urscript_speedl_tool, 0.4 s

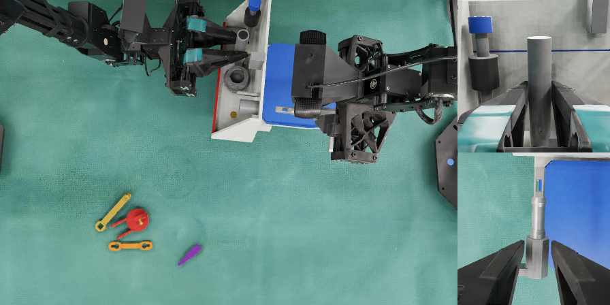R 156 605 178, -31 95 9, 10 -6 99, 18. L 47 668 300, 96 -26 -8, -8 -1 -100, 18. Camera 801, 4 98 20, 100 -4 0

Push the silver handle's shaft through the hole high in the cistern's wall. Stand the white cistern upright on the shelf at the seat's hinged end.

speedl(in_tool([0.021, 0.002, 0.006, 0.00, 0.00, 0.00]), a=5) # right
rq_move(255) # right
speedl(in_tool([0.000, 0.000, 0.000, 0.00, 0.00, 0.00]), a=5) # left
rq_move(255) # left
